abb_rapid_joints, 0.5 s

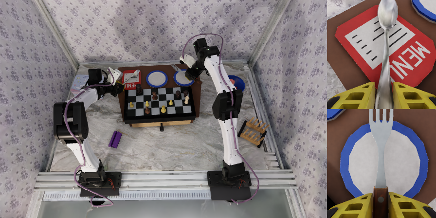R joints 13 141 145 -75 -14 -37, 520 -146 147, 25 30 -92, 79 -62 2, 14. L joints 0 106 69 -8 31 26, 481 233 120, 61 -50 -61, -62 -79 3, 16. Camera -171 -6 974, 50 1 -86, -1 -100 -1
T_ROB_R: MoveAbsJ [12.8,140.6,144.8,-75.2,-13.9,-36.9], vmax, fine, tool0;
T_ROB_R: g_MoveTo 13.9;
T_ROB_L: MoveAbsJ [0.1,106.5,68.7,-7.6,31.4,26.2], vmax, fine, tool0;
T_ROB_L: g_MoveTo 15.8;

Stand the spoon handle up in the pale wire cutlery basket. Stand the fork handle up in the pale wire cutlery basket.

T_ROB_R: MoveAbsJ [17.4,111.9,121.5,-72.3,-19.4,2.4], vmax, fine, tool0;
T_ROB_R: g_MoveTo 0.0;
T_ROB_L: MoveAbsJ [11.9,97.2,80.1,-38.2,16.8,54.3], vmax, fine, tool0;
T_ROB_L: g_MoveTo 0.0;
